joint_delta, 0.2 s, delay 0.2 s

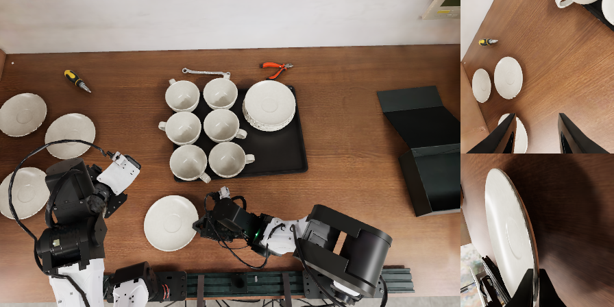R joints 61 105 32 32 -16 78, 151 125 33, 11 77 -62, -11 -61 -78, 5. L joints 13 48 52 -52 0 58, 237 310 240, 64 17 -75, -49 -66 -57, 36. Camera 31 24 920, 35 1 -94, -2 -100 -1

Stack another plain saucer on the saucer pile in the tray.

R480252559244549538495
